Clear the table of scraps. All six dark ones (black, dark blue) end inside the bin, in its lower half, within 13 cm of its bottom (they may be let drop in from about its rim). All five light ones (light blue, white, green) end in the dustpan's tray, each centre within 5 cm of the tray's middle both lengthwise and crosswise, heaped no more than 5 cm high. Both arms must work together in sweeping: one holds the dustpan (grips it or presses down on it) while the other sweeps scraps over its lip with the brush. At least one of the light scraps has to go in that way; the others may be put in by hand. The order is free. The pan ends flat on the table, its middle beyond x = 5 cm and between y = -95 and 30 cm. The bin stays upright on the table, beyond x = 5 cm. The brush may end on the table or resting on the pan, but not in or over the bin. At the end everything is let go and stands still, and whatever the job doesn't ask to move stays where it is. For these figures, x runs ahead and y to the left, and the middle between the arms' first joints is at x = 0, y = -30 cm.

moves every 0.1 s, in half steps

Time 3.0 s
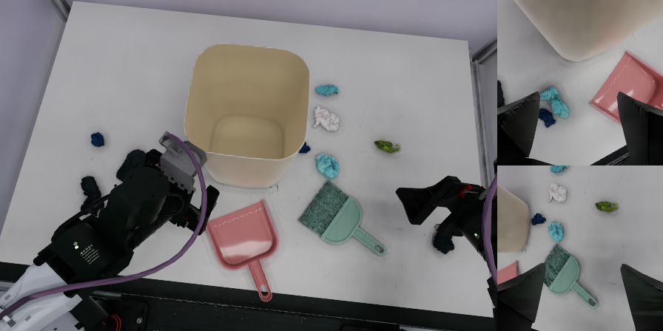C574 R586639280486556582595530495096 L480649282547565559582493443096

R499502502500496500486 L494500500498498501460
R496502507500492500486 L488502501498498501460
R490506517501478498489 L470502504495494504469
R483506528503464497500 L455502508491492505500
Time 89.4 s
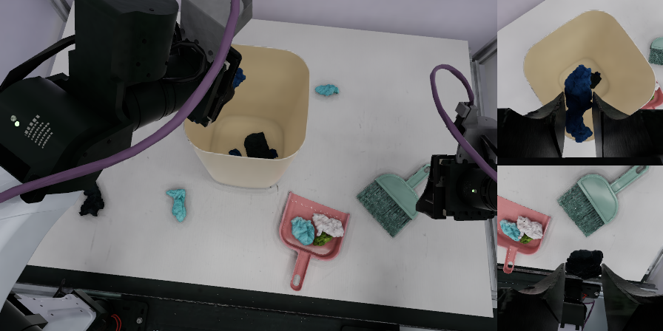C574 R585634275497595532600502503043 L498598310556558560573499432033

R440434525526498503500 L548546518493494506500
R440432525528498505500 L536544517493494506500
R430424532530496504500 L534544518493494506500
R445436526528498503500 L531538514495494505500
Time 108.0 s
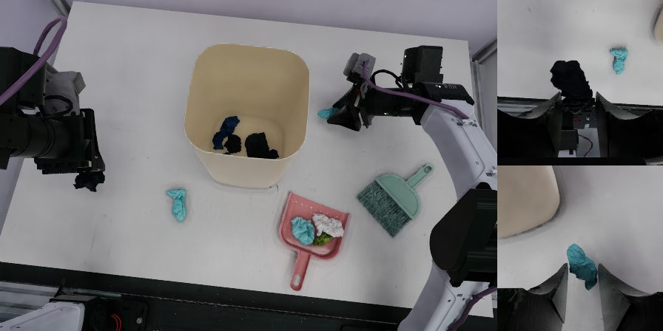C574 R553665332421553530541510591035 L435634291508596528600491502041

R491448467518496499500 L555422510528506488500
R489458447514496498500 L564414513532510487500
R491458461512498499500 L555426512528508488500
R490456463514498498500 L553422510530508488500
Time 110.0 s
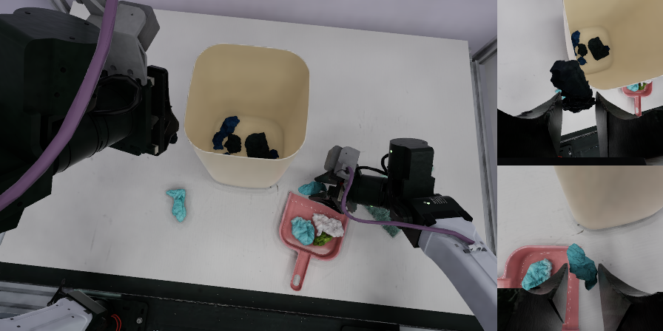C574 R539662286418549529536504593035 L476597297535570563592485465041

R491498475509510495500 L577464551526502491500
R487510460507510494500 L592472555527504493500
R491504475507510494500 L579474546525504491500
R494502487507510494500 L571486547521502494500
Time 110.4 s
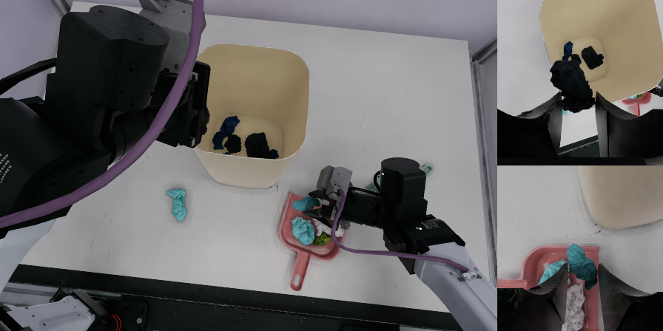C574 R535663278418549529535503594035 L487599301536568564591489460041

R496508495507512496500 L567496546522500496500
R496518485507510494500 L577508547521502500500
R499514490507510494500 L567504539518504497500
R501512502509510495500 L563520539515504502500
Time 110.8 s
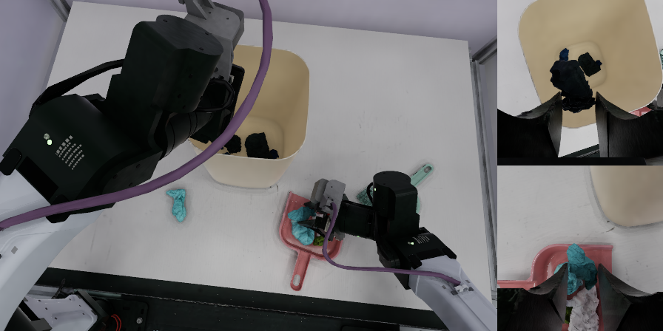C574 R533667273418550529535503594035 L495604304535567565590494457041

R503512512510512497500 L554528539514504504500
R505512511507512496500 L546518531515502502500
R508512512505510496500 L543522528511504503500
R507506519507510496500 L534514524511502501500
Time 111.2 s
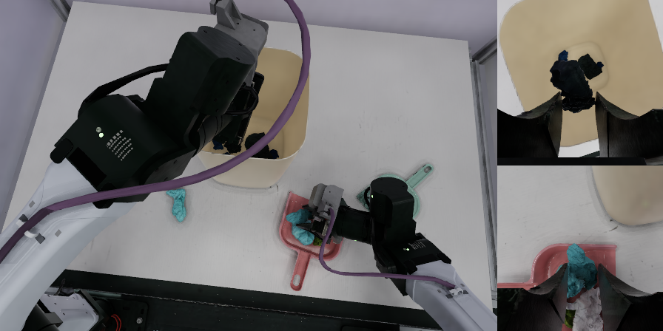C574 R533669272418549530536502593035 L500610306533569565590499455041

R510504520507510496514 L525498524512500497530
R511506516505510495514 L520492521513500494530
R511504516503510495512 L513480511512500492527
R511504516502508493500 L504470501514498492505
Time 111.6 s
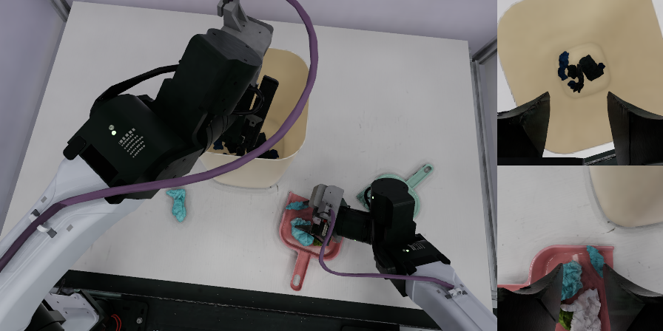C574 R533669272418548532536501593048 L500611307532569565590500455072

R511496516500510494500 L488450480516496489500
R513488515500510494500 L475432461520494488500
R513480515501510496500 L466416453520494484500
R528464517501514496500 L455414444520492482500
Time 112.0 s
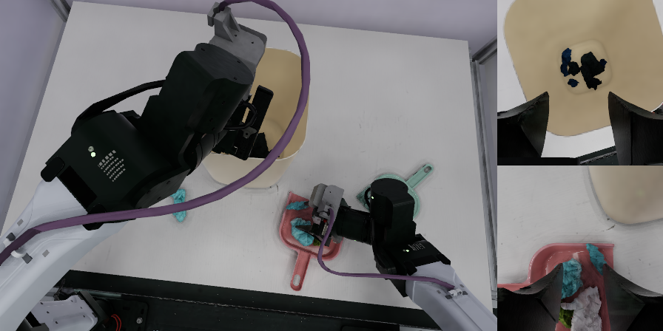C574 R533669272419550532538502593048 L497607302532566568590502456073

R544448523503520497500 L447428438514490484500
R558436530503526497500 L443452431508488485500
R551448527503524497500 L458468447505490488500
R562458522499528496500 L457488450499488490500
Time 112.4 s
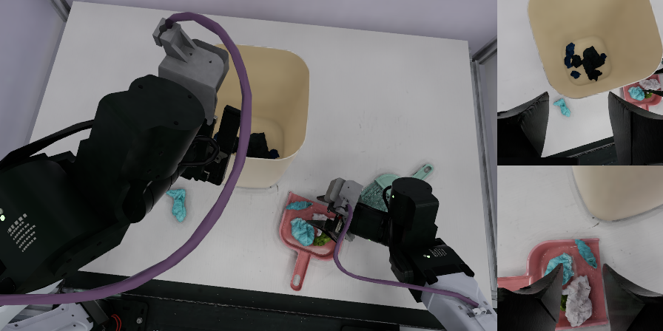C574 R539662274422548540545499589048 L489600292533562571591500458073

R576470518496532495500 L451504451497486488500
R593468520495538495500 L442520441493484490500
R574470521499532496500 L456510454495486489500
R571468518499530496500 L461514463496484487500
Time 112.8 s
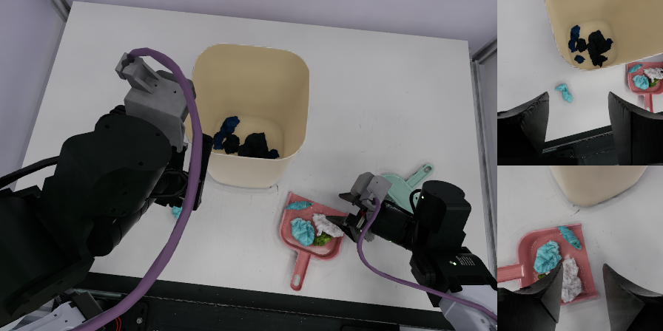C574 R549659276429549550557501582048 L481603284530565570593497463073

R575470516499530496500 L466530474494482487500
R592468516499536496500 L459560472487478491500
R578468518501532496500 L470542483493482490500
R577466514503530495500 L472542489492480488500
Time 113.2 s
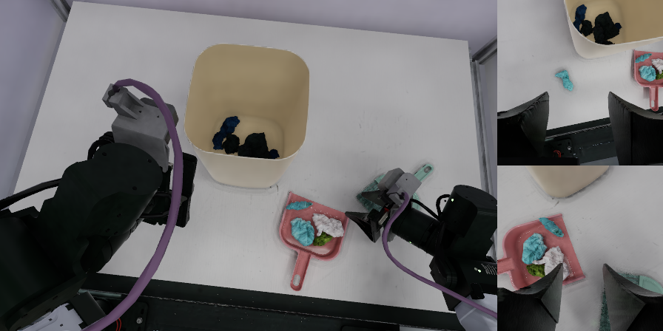C574 R560657277437550559569502573048 L475612279525571566595495468073

R578464512503530495500 L469548494492478488500
R595460513501536496500 L465564493490474486500
R580462513503530495500 L479548500494478485500
R577460510503528495500 L486546502496478485500
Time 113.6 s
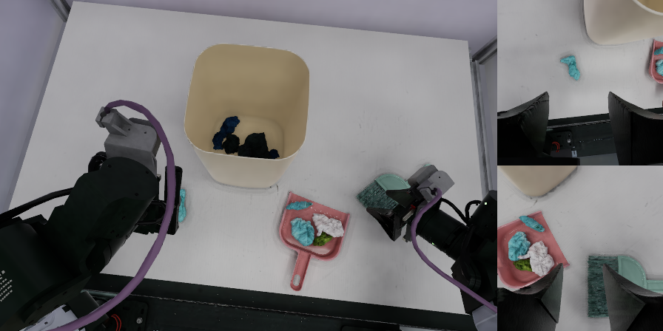C574 R571653278446550568579502562048 L468623276518577562597495478073

R580462505501528496500 L491548507495478483500
R595456505503532495500 L487564504494476485500
R581458507502526493500 L491550507496480485500
R578460503502524493500 L496550509498480484500
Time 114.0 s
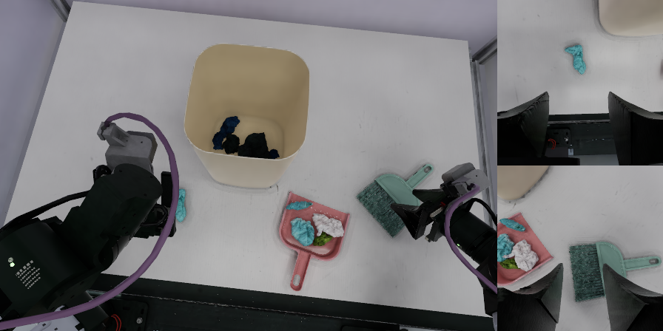C574 R583650279457550575587502549048 L464634274512581557599495487073

R579462501502526493500 L501554510498478484500
R596462500503532495500 L496570509494476487500
R581468500501526496500 L501554510497480488500
R579468501501526496500 L509556516499482490500
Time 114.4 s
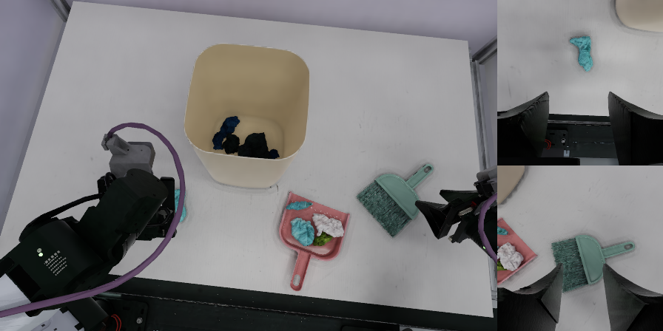C574 R594645279468550581593500537048 L461645272507585553600495495073

R582470498499526496500 L517562522500482494500
R590470496499528496500 L519576524497482497500
R582470496499526496500 L517566522498484499500
R568474498499522496500 L520550528503488497500
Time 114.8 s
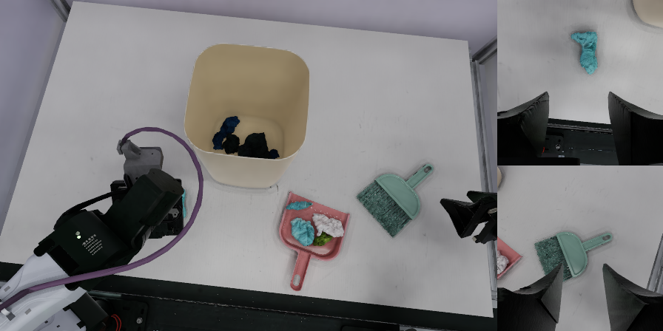C574 R605642278478549584597500525048 L462656272501588547600498501073

R555478497499518496500 L523536531509490495500
R553480496499518498500 L523532531510492497500
R553480496498516499500 L522532527510494497500
R548482495498516499500 L519526524510494497500
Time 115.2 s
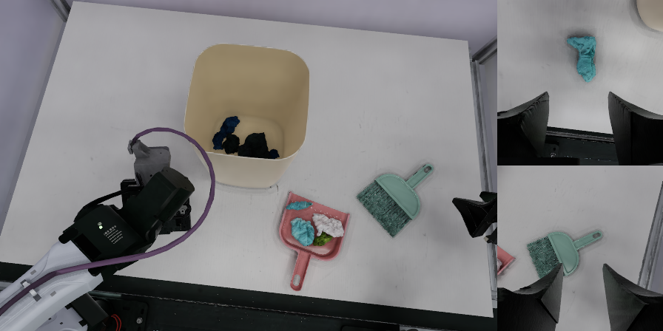C574 R610641278482549585598500520048 L463662274499589546600500502073

R541482497498514499500 L517520522510494497500
R530484496499510496500 L514512521510494497500
R530484496499510498500 L514512521509496495500
R532484497499512498500 L512514520509496495500
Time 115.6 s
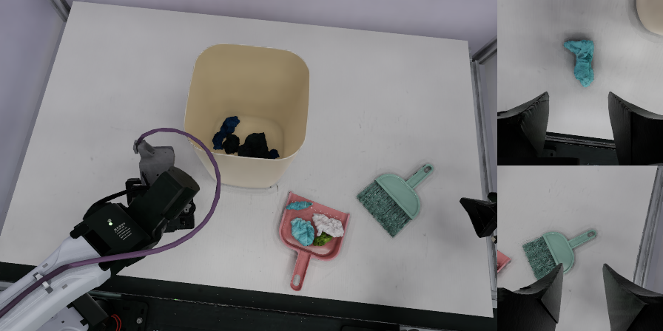C574 R612640278485549586598500518048 L464664275499588547600500502073

R534482497499512498500 L509518518507496496500
R534484497499512498500 L509518516508496498500
R529484498499510498500 L509512516508496498500
R525486499498510499500 L506506515508496498500
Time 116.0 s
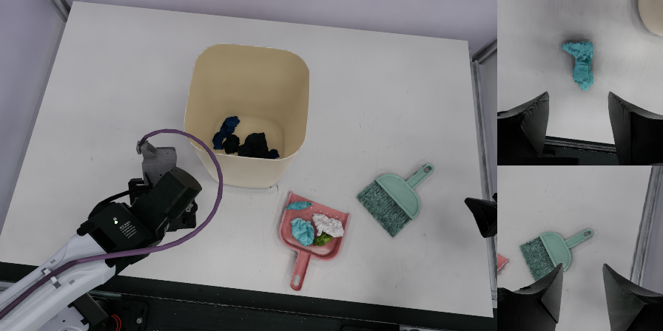C574 R614640278486549586599500515048 L465666276498588547600500502073

R521486500498508499500 L506502515507496496500
R520486498499508496500 L506502513507496496500
R520488498497508497500 L506502513507496496500
R520490497498508499500 L505502511508496498500
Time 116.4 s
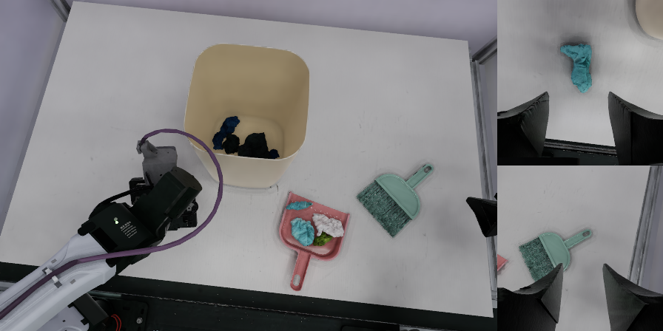C574 R615639278487549586599500515048 L465667276499588548600499503073

R518490497498508499500 L503500510506496498500
R512494497 L502500506
R505500496
hold
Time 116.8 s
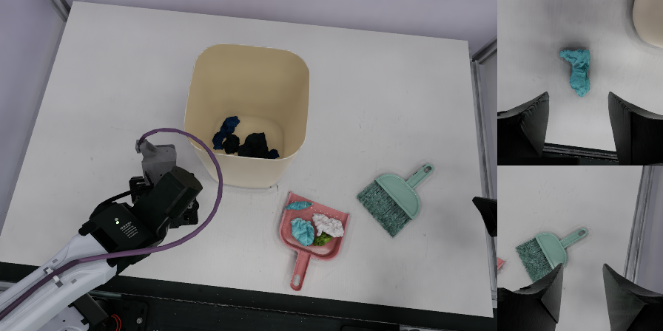C574 R617638277490550586599500512048 L466666278499586550600499505073

hold
hold
hold
L501526504
L501552510
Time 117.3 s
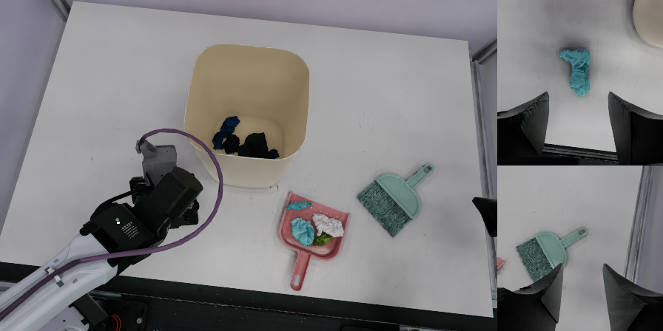C574 R617638277490550586599500511048 L466668278499587550600499505073

L500562515
L502556520
L509530525505502495500
L509516526507502494500
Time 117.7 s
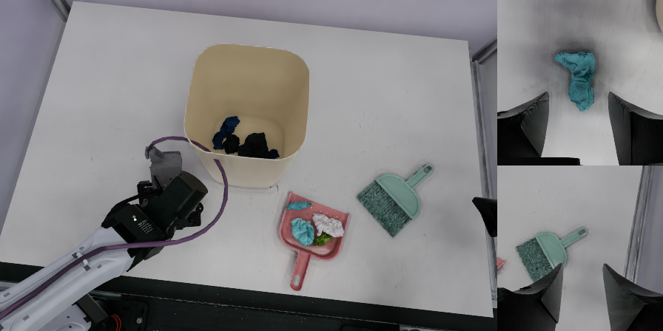C574 R617638277490550586599500511048 L465677278497587548600501505073

L506512521505502495495
L502512516501502498495
L499512511499502498490
L498512507499502498490
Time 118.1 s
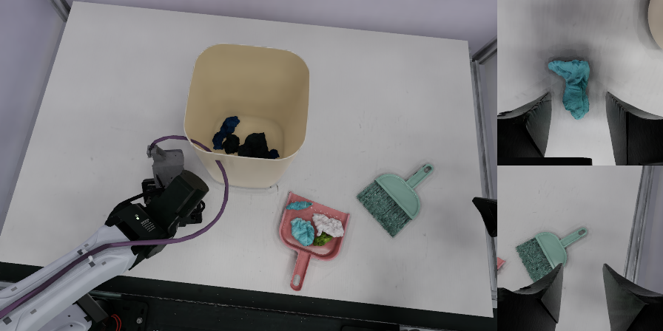C574 R617638277490550586599500511048 L467679280499586551600499505065

L495512504498502501490
L492512502496502501490
L492512500496502501490
L492512500496502501490
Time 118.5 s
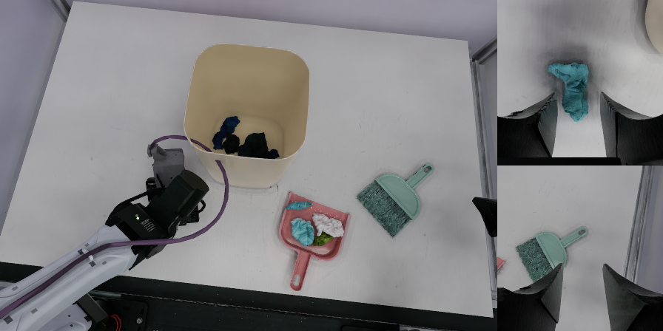C574 R617638277490550586599500511048 L467678280499586552600499504051

L493512498494502500490
L493512496494502500490
L494512493494502500490
L494512493494500500490
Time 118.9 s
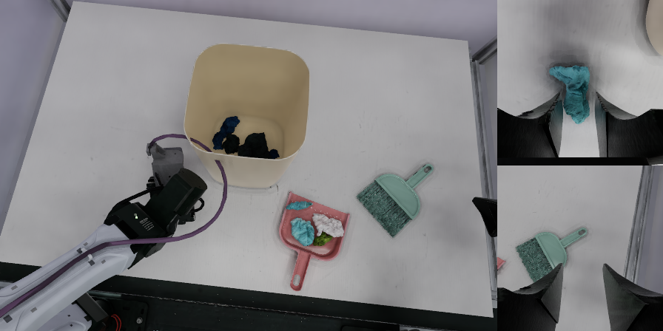C574 R617638277490550586599500511048 L466678281499585552600498504038

L496512493494500500490
L495512491494500500490
L497512490494500502490
L497512490494500502490
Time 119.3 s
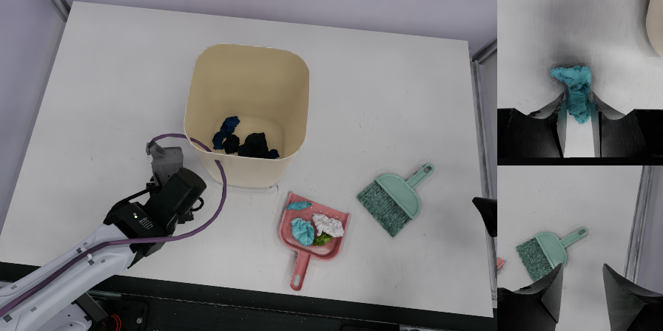C574 R617638277490550586599500511048 L466678281499585552600498504030

L497498488494500502495
L498482486494500502495
L497454482494502500495
L496426478494500502505
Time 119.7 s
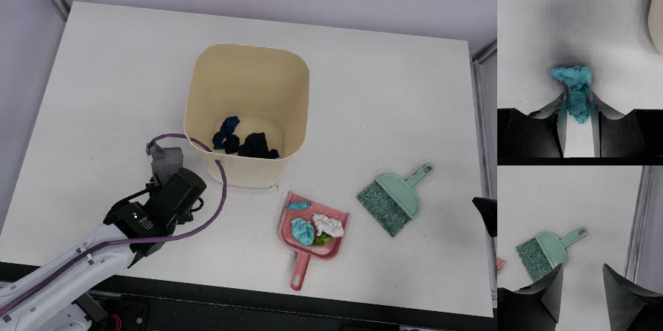C574 R617638277490550586599500511048 L466678280498587550600500504030

L498400478
L504378486
L506402490
L501436487
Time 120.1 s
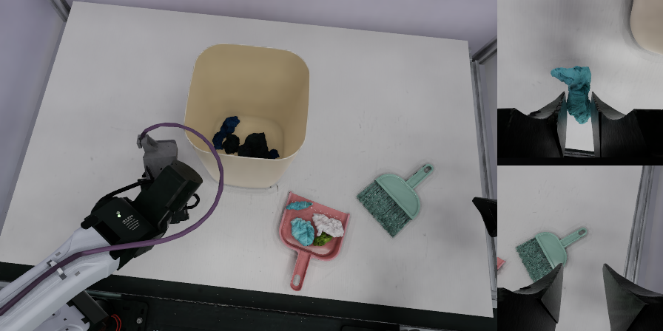C574 R617638277490550586599500511048 L466666280499587550600499504030

L498468486
L499474490
L505472496
L508472500505500495500
